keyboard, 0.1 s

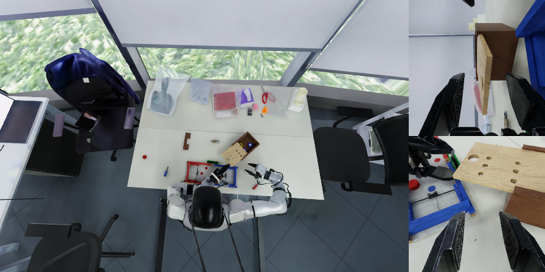R 275 1029 154, -76 48 44, 51 1 86, 36. L 157 1047 165, 76 3 64, -2 100 -2, 45. Camera 1122, 1 95 32, 100 -1 0

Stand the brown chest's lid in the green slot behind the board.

L> d2 w2
